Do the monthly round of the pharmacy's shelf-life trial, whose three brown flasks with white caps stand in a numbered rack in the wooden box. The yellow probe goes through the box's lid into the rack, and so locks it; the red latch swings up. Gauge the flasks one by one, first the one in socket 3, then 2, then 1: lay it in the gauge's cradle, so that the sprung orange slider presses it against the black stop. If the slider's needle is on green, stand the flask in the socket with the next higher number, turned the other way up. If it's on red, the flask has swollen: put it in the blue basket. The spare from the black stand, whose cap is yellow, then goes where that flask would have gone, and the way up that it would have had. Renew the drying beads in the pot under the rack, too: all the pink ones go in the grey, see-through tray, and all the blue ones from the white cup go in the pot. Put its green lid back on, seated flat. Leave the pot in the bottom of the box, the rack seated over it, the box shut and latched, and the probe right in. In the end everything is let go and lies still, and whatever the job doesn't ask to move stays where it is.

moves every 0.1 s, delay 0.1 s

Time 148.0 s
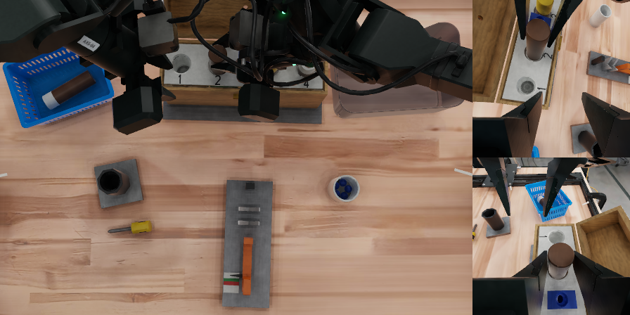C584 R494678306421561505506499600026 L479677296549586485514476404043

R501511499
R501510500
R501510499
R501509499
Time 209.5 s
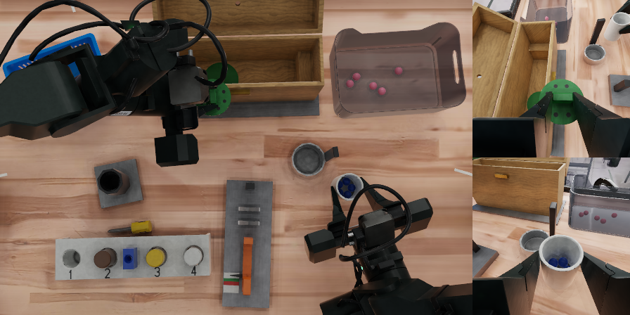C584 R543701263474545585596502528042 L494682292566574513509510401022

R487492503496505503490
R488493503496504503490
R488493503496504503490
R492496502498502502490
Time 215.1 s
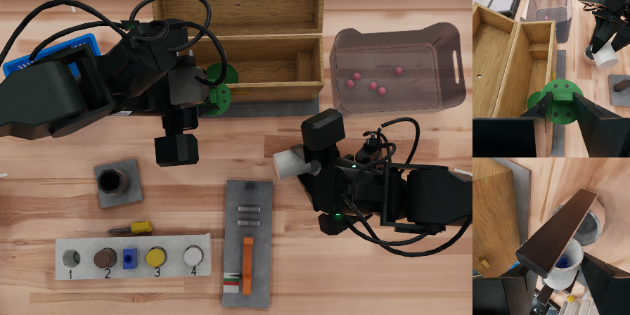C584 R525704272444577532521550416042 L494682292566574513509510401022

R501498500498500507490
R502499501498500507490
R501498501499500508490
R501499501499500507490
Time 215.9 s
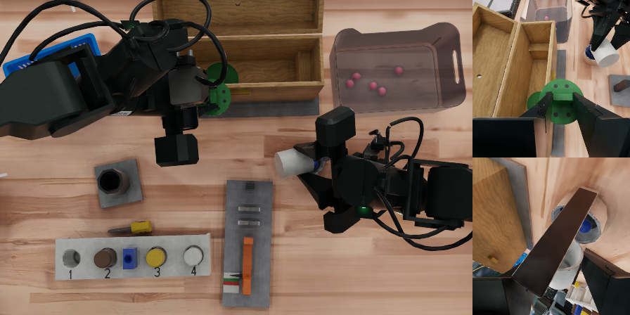C584 R526704272434569530514550414042 L494682292566574513509510401022

hold
hold
hold
hold
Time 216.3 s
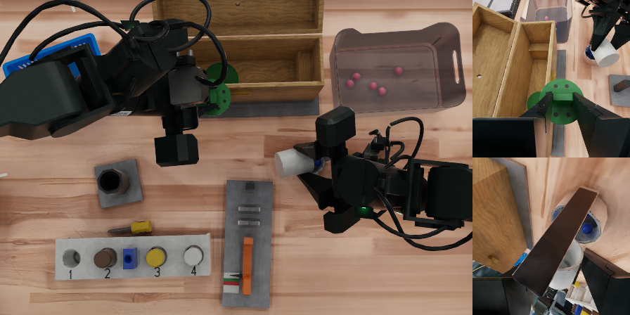C584 R526704272434569530514550415042 L494682292566574513509510401022

hold
hold
hold
hold
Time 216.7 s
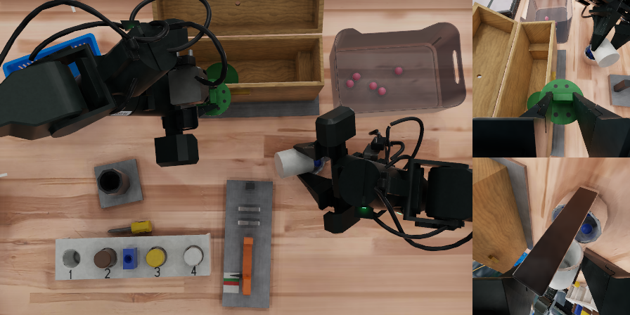C584 R526704272434569530514550415042 L494682292566574513509510401022

hold
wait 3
R499500499502500493490
R497500499504500485490
R496500499505500481490
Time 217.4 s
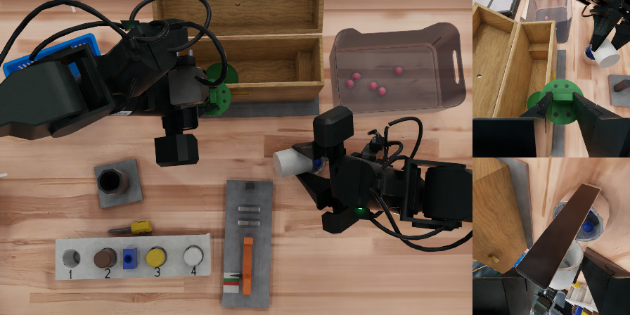C584 R525703272441574531518550416042 L494682292566574513509510401022

R498502499505500481490
R498502499505498482490
R498502499505496482490
R498502498506494482490
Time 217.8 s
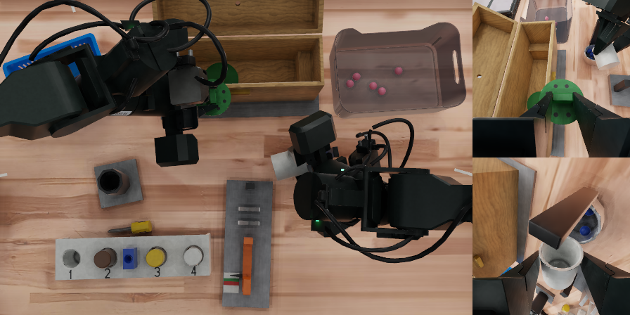C584 R524704271460585536534550420042 L494682292566574513509510401022

R499502498506494482490
R500502498506494483490
R500501499506493483490
R500501499507493483490
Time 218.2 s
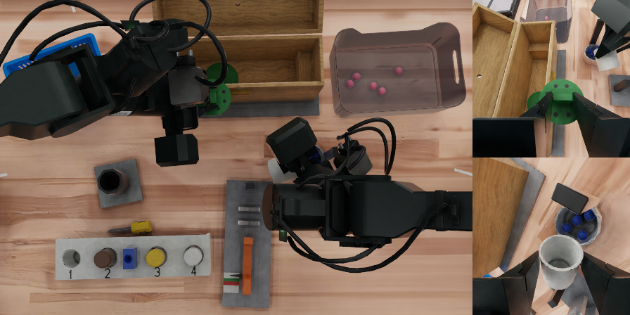C584 R524704271477589540552546428042 L494682292566574513509510401022

R500501498508493483490
R500501497508493483490
R500501498507493484490
R500496494509490487490
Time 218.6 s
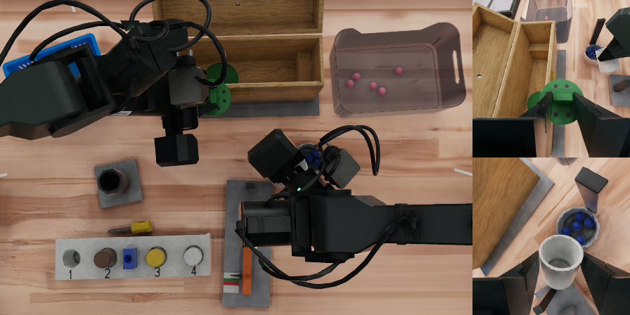C584 R524705270493588548569539439042 L494682292566574513509510401022

R499492491511487489490
R500492488512486490490
R503493489512486490490
R507496490512486489490
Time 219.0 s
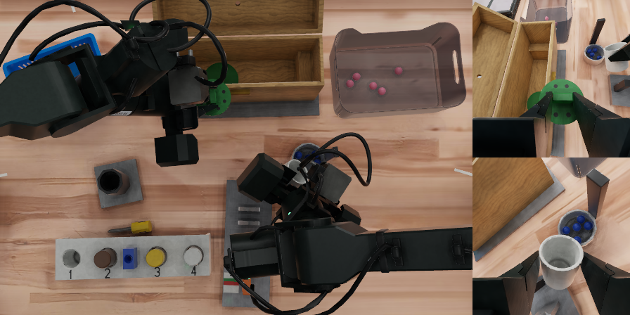C584 R524702266495580560584536459042 L494682292566574513509510401022

R509498491512486490490
R512500492512487490490
R513501493512487491490
R509500496508491494490
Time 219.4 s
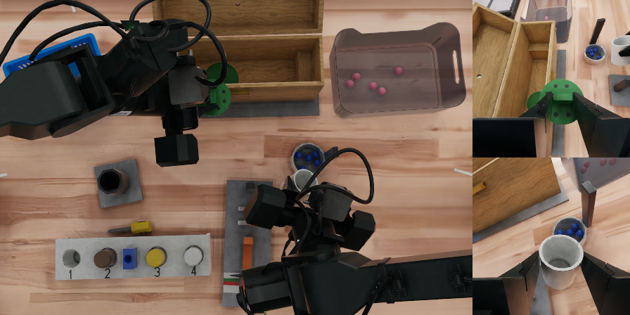C584 R528701262492570571594529481042 L494682292566574513509510401022

R509501497507492494490
R511502497508491494490
R511502497508491494490
R511502498508491494490
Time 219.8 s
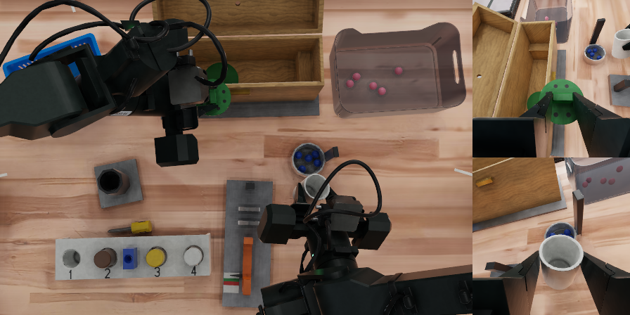C584 R533702261489563577597522496042 L494682292566574513509510401022

R513502499509490494490
R513502499509491494490
R512502500508491494490
R512502501508491494490
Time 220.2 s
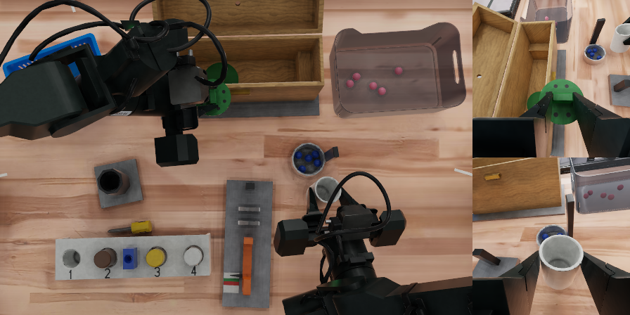C584 R537702261483555582598515510042 L494682292566574513509510401022

R512503501508492495490
R508501500506495497490
R507501501505495497490
R507501502505495497490
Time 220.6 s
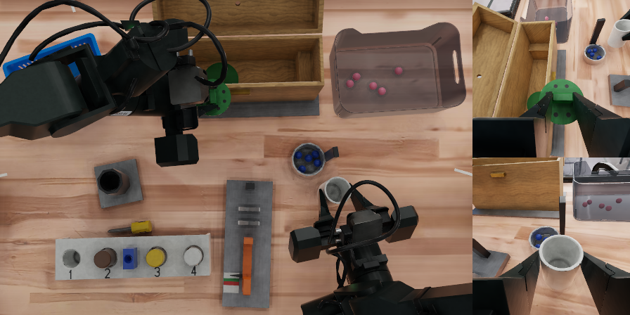C584 R541703261479549584598508520042 L494682292566574513509510401022

R508501502505495497490
R507501502505495497490
R507501502504495497490
R505501502503496497490
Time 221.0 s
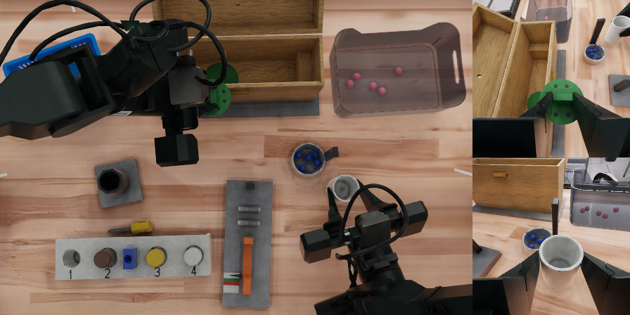C584 R544703262474545586596501528042 L494682292566574513509510401022

R503502501
R501504500
R500505500
R500505500
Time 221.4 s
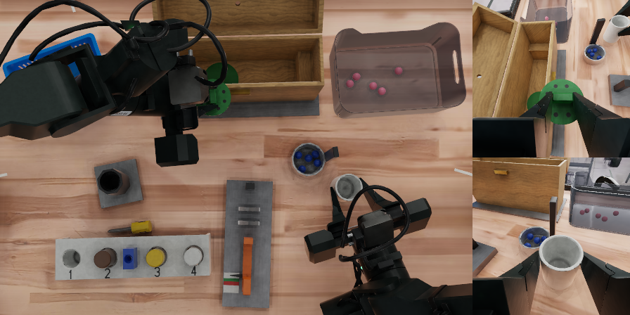C584 R545704262473544586595499530042 L494682292566574513509510401022

R500505500
R500504500
R500504500
R500504501
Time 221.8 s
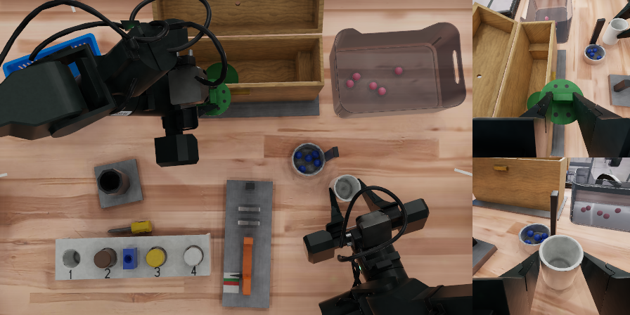C584 R545706262473544586595500530042 L494682292566574513509510401022

R500504501
R500504500
R500504500
R500504500
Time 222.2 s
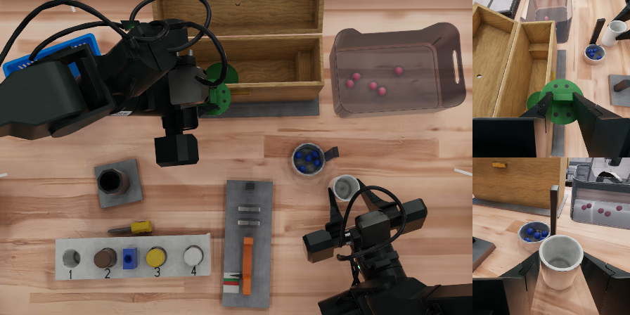C584 R545707262473544586595500530042 L494682292566574513509510401022

R500504500
R501504500
R500502500500500500526
R500501500500500500526
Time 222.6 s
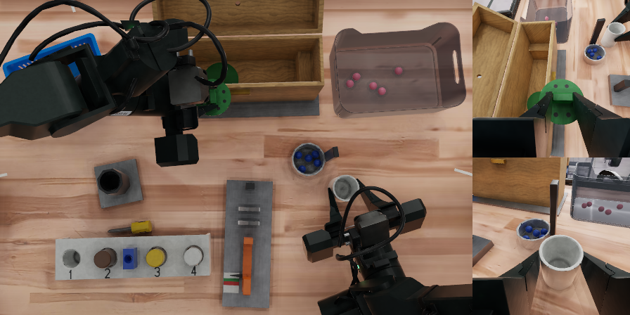C584 R545708262473544586595500530043 L494682292566574513509510401022

R500500500500500500523
R500500501500500500506
hold
hold
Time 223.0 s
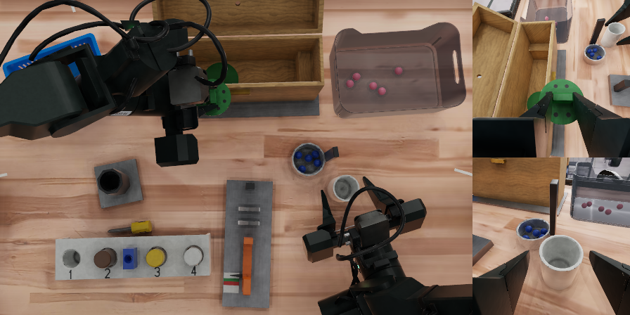C584 R545708262473544586595500530066 L494682292566574513509510401022

hold
hold
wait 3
L509508490499499500490
L518515481498497499490
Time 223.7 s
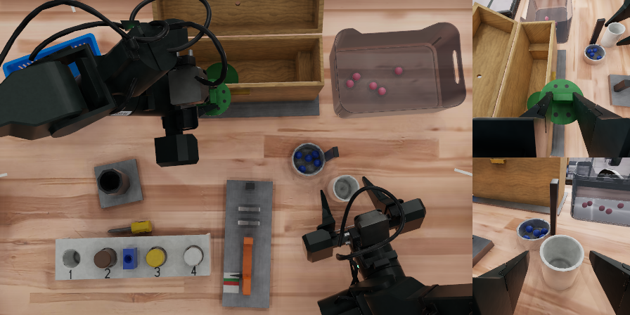C584 R545708262473544586595500530066 L495683291567573513510509401022

L522519476497497498490
L514513485498498498490
L514513485498498499490
L519516480498498499490
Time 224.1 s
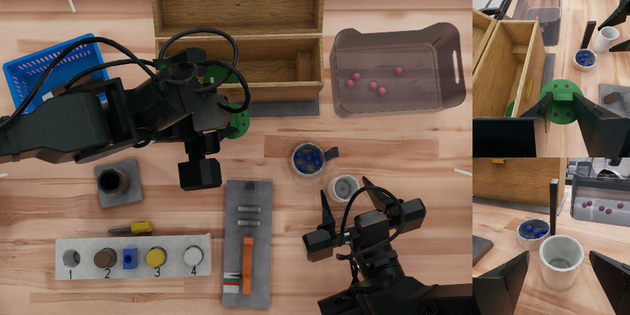C584 R545708262473544586595500530066 L502689284568573513513506401022

L521518477497498498490
L515512484498498498490
L512510488498498499490
L512509488
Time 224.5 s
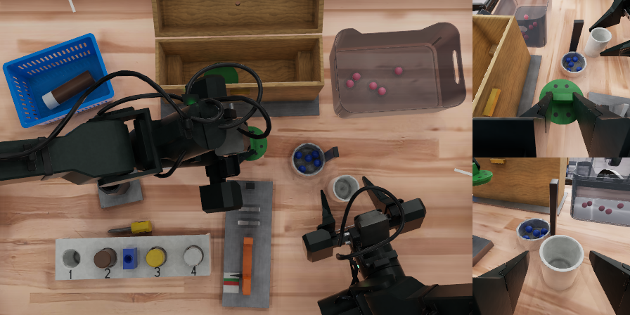C584 R545708262473544586595500530066 L509695276568572513516503401022

L511509488499499499490
L509506490499499498490
L508505494
L506505495
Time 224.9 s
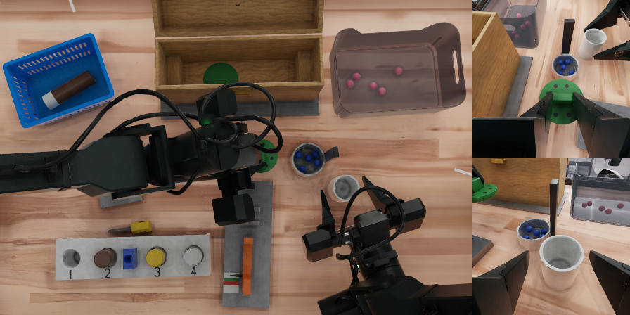C584 R545708262473544586595500530066 L513698272569571513517502401022

L505503496499499500490
L504502496
L503502497
L503503496
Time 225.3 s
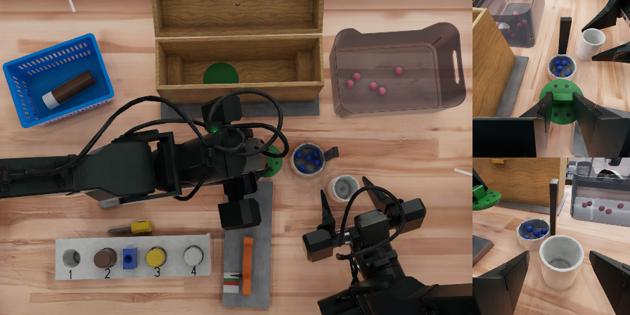C584 R545708262473544586595500530066 L514699271569571513518501402022

L503503497500499499490
L503502497
L502502498
hold
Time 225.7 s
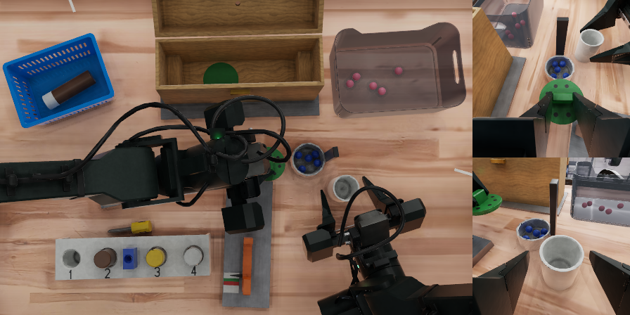C584 R545708262473544586595500530066 L515700269570570514518501402022

hold
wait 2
L514502503
L529503506
L525502505
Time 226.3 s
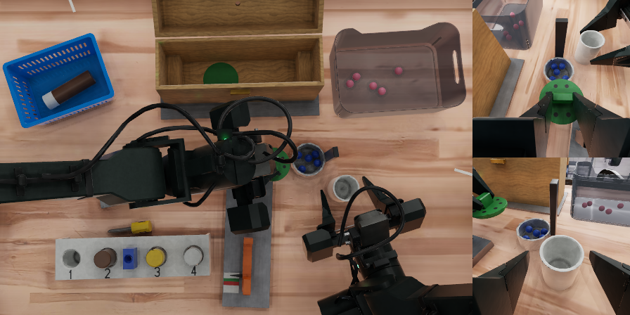C584 R545708262473544586595500530066 L521701271570570514519501402022

L521503504
L522503504
L522503504
L516502503
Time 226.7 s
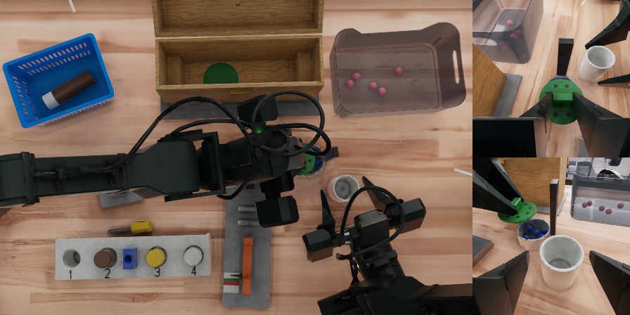C584 R545708262473544586595500530066 L529702273570570514519501402022

L509506501
L505509501
L502510500
L502508500
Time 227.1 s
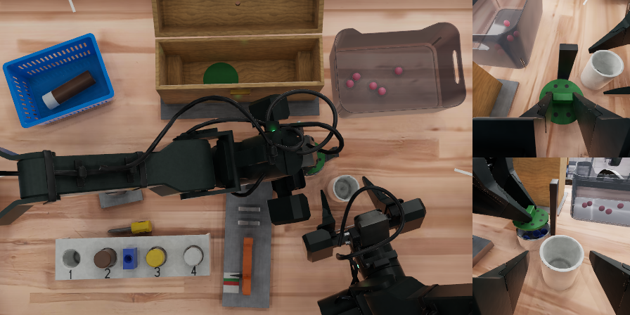C584 R545708262473544586595500530066 L532705273569571514519501402022

L501505500
L501504500
L501504500
L500505500
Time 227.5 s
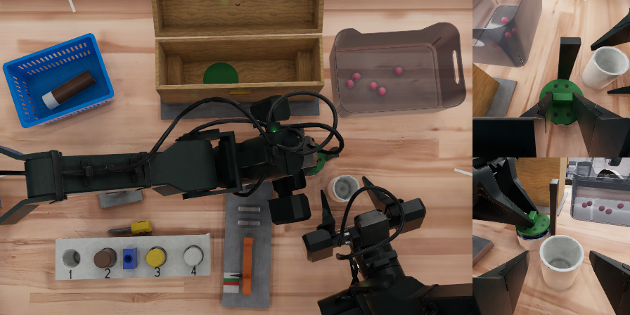C584 R545708262473544586595500530066 L532707273569571514519501402022

L500506500
L500505500
L500503499499500500514
L500502500499500500513
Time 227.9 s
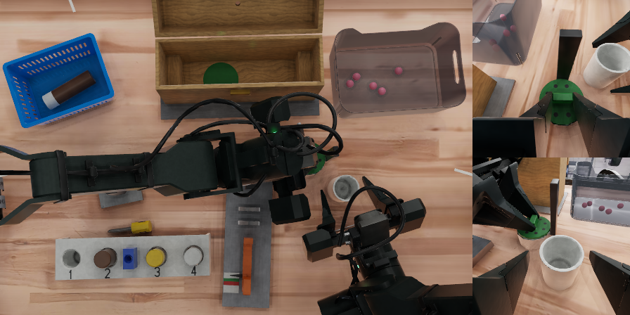C584 R545708262473544586595500530066 L532709273570570514519501402022

L500501499499500500511
hold
hold
hold
